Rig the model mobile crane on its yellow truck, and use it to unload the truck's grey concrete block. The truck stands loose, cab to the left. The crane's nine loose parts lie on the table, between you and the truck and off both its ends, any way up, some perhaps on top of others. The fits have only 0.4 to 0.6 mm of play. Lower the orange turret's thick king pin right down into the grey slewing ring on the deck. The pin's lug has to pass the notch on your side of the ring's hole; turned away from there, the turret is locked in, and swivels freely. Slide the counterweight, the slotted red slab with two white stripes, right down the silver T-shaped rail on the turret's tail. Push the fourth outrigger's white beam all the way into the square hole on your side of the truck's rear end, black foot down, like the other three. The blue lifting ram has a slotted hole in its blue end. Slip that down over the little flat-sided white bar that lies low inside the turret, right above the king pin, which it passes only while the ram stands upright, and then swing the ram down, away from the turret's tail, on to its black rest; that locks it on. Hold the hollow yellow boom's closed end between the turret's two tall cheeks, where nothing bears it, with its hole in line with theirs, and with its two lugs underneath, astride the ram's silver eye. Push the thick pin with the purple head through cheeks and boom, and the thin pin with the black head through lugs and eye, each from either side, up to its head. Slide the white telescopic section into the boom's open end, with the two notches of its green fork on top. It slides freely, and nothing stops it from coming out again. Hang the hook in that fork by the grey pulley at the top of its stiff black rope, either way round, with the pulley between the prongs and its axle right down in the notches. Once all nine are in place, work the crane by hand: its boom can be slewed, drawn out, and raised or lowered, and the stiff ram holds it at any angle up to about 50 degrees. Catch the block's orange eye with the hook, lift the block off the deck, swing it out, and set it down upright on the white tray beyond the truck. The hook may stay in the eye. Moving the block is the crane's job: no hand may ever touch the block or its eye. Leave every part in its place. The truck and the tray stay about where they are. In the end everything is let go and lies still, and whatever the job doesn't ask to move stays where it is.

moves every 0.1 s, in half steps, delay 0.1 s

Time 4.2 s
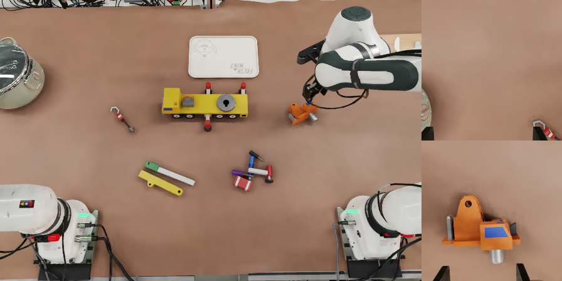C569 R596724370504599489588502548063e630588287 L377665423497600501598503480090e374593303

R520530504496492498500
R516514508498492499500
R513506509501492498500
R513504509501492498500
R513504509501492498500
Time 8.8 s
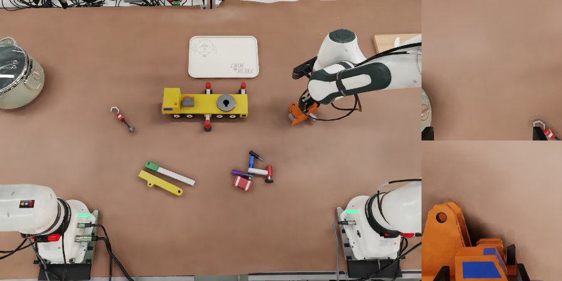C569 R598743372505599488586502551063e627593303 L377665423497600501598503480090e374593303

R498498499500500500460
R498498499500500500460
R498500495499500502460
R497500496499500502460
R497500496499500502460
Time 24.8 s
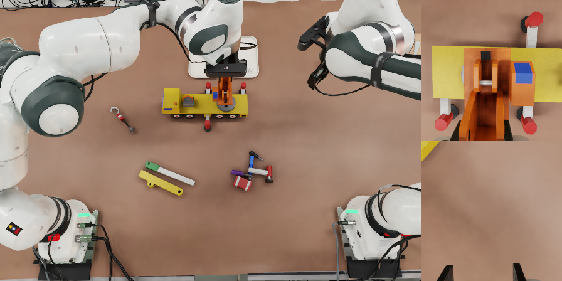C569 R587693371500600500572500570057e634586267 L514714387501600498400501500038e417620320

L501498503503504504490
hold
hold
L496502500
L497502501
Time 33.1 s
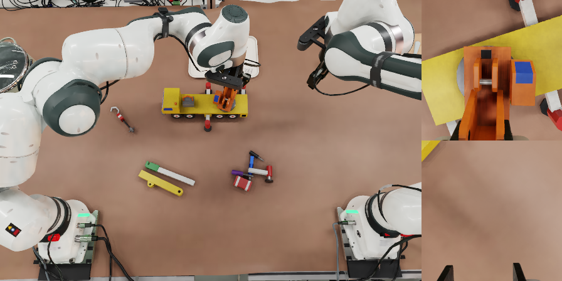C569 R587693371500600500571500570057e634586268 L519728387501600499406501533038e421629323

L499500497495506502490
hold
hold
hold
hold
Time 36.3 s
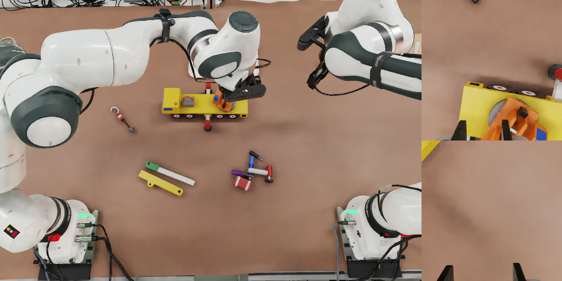C569 R587693371500600500571500570057e634586268 L527716362505600500404504471036e419614311

L527532342482394491500
L530528344482394491500
L530526344481394492500
L532526345479396493500
L532522363480406494500
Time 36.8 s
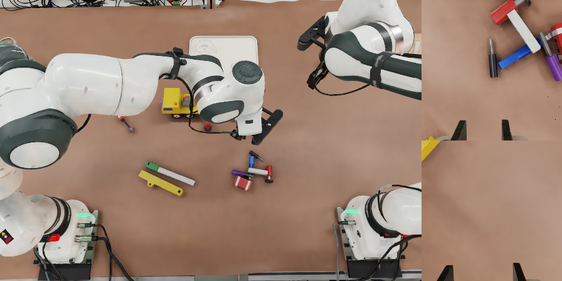C569 R587693371500600500571500570057e634586268 L533724332510599497446503416036e421609301

L530518380480418494500
L523510415485438494500
L517504441487456495500
L511496470490474497500
L510492485493486496500
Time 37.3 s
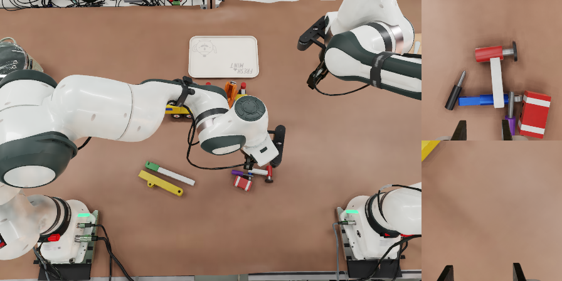C569 R587693371500600500571500570057e634586268 L535729315513599495481498402036e423607295

L511488492493492496500
L512488490493494496500
L511490488493496496500
L511490488493496496500
L510492489
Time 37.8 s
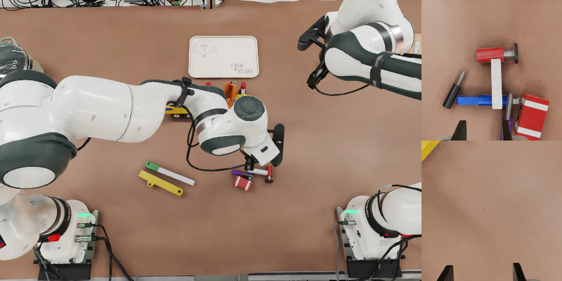C569 R587693371500600500571500570057e634586268 L536728315514599494485496401036e423607295

L508494493
L504496497
L503500499
hold
hold
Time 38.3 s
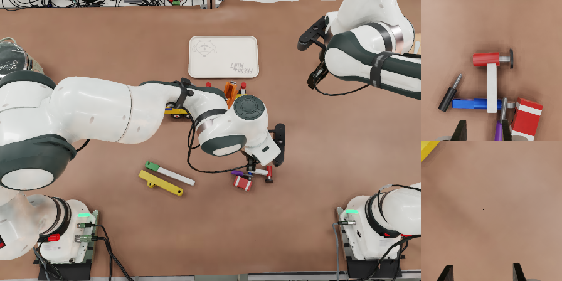C569 R587693371500600500571500570057e634586268 L537727314515599493486495401036e423607294

hold
hold
hold
hold
L503512499497500496500
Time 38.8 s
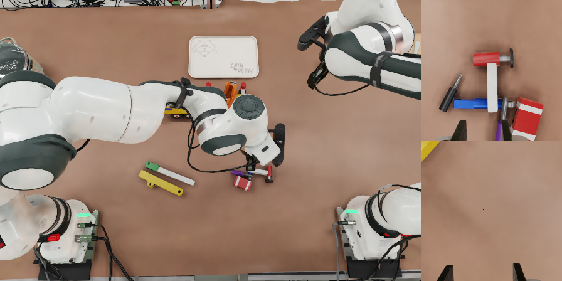C569 R587693371500600500571500570057e634586268 L536727314515599493485495401036e423607294

L502524496498498492500
L500552491494494481500
L496576486489490474500
L491580486488492476500
L490570485488494480500
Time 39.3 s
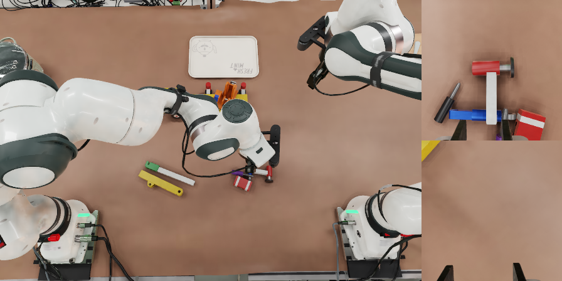C569 R587693371500600500571500570057e634586268 L537734313527596491488494401036e423608296

L495542488490496488500
L502518488494498494500
L506502489
L508496489
L508496489
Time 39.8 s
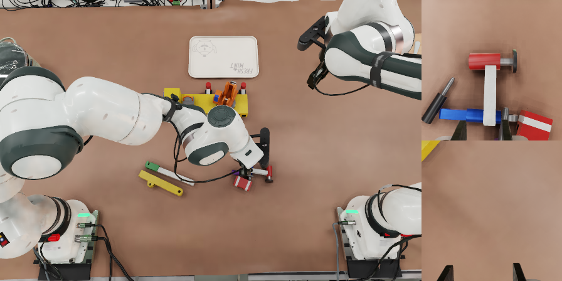C569 R587693371500600500571500570057e634586268 L536740313531594489489492401036e423610299

L507496490
L506498494
L504500497
hold
hold
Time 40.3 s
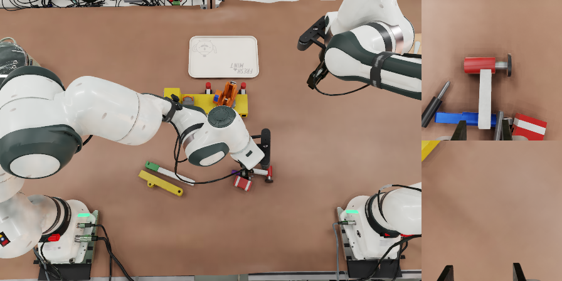C569 R587693371500600500571500570057e634586268 L537739312532594488489491401036e423609299

L501504498
L501504498
L501504498
hold
hold
hold
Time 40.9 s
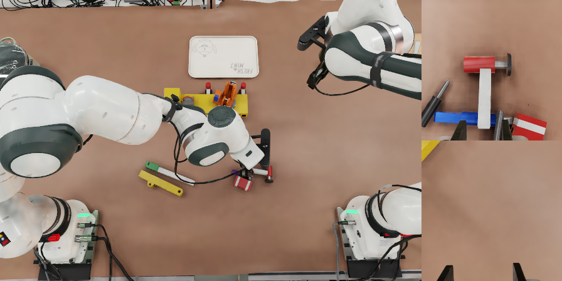C569 R587693371500600500571500570057e634586268 L536740311532594488489491401036e424610300

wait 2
L509506500
L514512499
L528530494
L539546491
L541556490
L537560495
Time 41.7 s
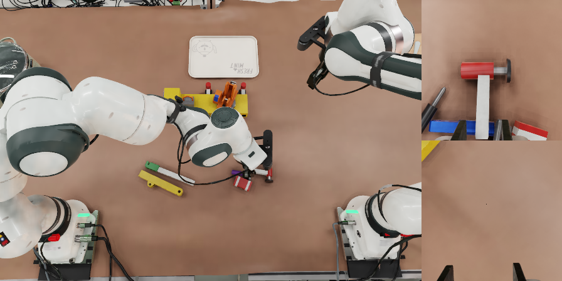C569 R587693371500600500571500570057e634586268 L540744310532594486489489401036e426614301

L530556500
L523548503
L517534507
L513524509507502499500
L509512509507502499500
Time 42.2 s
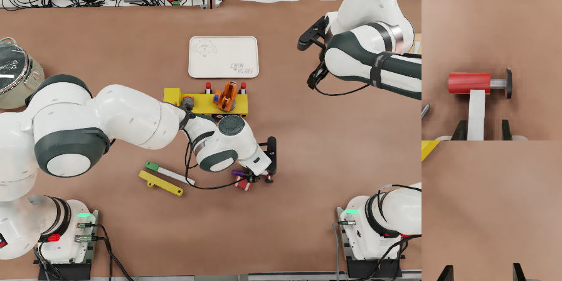C569 R587693371500600500571500570057e634586268 L544752308532594485489488401036e432620302

L504506509506502501500
L502502508506502501500
L500502509506502501500
L499502506506502501500
L499502506506502501500
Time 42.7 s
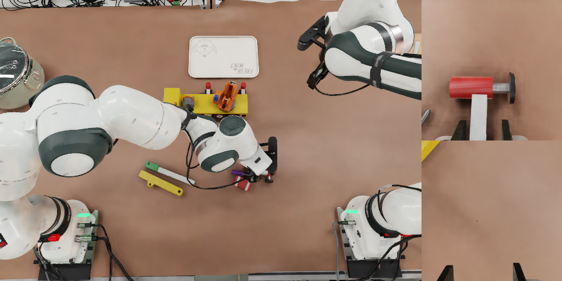C569 R587693371500600500571500570057e634586268 L545753309533593485489488401036e432621302

L499502506
L500502504
hold
hold
hold
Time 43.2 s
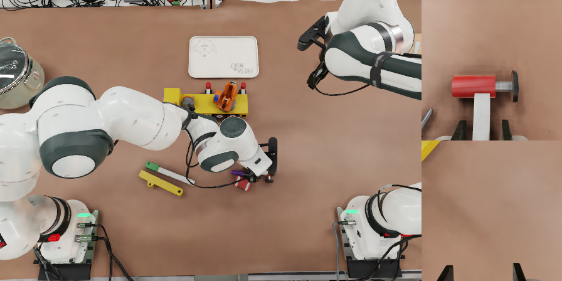C569 R587693371500600500571500570057e634586268 L545753309532594487489490401036e433621302

L499498502500500500464
L499498502500500500464
L498498499500500500465
L498498499500500500481
L498500499500500500486
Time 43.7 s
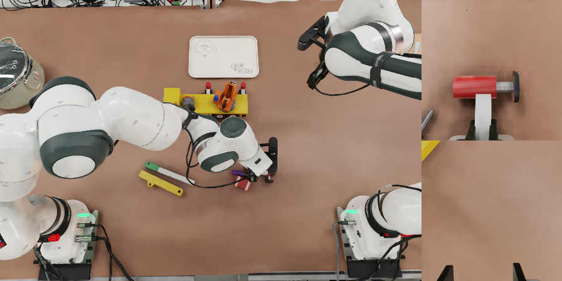C569 R587693371500600500571500570057e634586268 L545753310532594487489491401015e432621302

L498500499500500500486
L498500499500500500486
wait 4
L498486499
L498474499
L498444499
L496416498
L493412496
L485418494
L480446494
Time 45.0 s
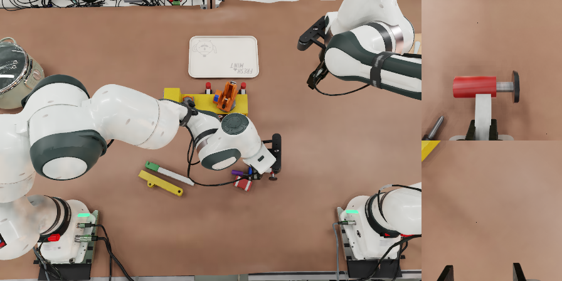C569 R587693371500600500571500570057e634586268 L547743310534593489489492401015e431617300

L477472492
L477490492495500504490
L480496491495500504490
L482496491495500504490
L484494492
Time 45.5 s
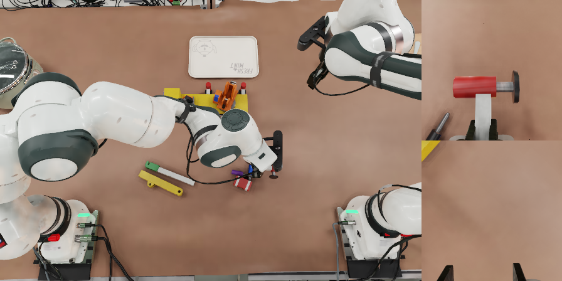C569 R587693371500600500571500570057e634586268 L546740310533594489489492401015e428614299

L488492493
L491490495
L493492496
L497494496
L499498497
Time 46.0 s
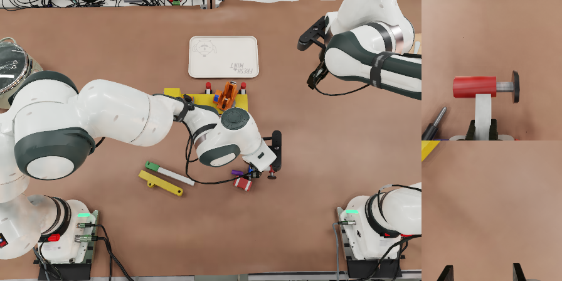C569 R587693371500600500571500570057e634586268 L544739310532594488489491401015e427614300

hold
hold
hold
hold
hold
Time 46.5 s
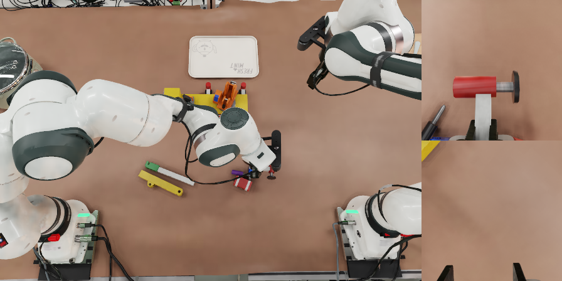C569 R587693371500600500571500570057e634586268 L544739310532594488490490401015e427613299

hold
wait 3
R488496496498502504482 L502490496501504498490
R478492491496504507482 L499480493500506496490
R449482480491512518484 L495448484500508491490
R424472469485516528500 L489418478501510489490
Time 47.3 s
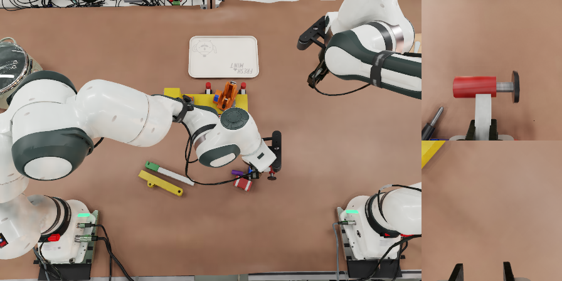C569 R584693370495600499573504568039e634586267 L545737308533594486487490401015e425611299

R389460453479524539500 L472378476502516483490
R364450444473528547500 L458350478505520478490
R351444439467530550500 L435338486508524472490
R348442437464532551500 L417336499510526469490
R347442439458534550500 L398354521512526468490
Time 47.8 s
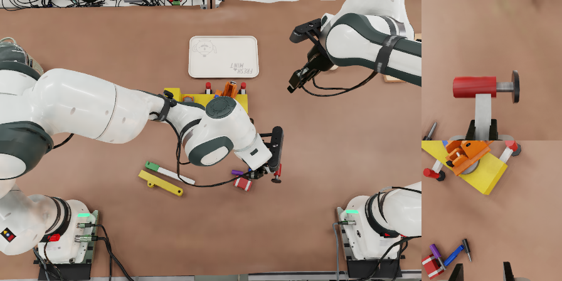C569 R560685359462592486576539552040e635586266 L542711302545587479473491404015e412600295

R395460458467524532500 L412406530515518476490
R395462458465524531500 L410424543517518480490
R427476475474518520500 L432450534515514485490
R405472466465520527500 L429446548515516481490
R430486474473514517500 L443456549514512482490
